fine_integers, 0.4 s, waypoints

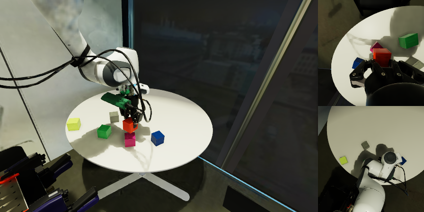R 560 -12 115, -1 -3 -100, -8 100 -3, 46. Camera 212 -416 509, 72 51 -47, 61 -78 9
56006,-1210,11456,1250,-31309,403,4639

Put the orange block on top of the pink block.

56079,-1536,11143,1523,-31362,-52,691
